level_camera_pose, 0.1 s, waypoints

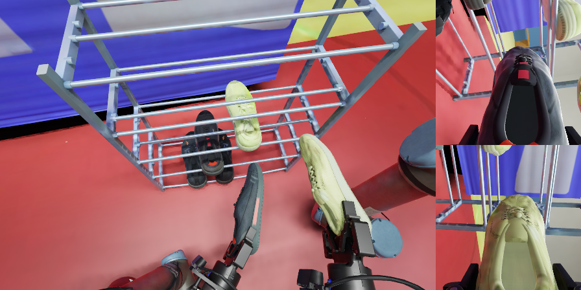R 272 480 71, 13 9 99, -2 -100 10, 76. L 91 655 35, 52 8 85, 17 -99 -1, 85. Camera 928, 0 90 43, 100 0 0
R568620268513509599498400510076 L523664259552508585517401499085

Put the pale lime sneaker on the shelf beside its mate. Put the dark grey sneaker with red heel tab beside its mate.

R563620280513510599498401510036 L523664260552508585517401499045
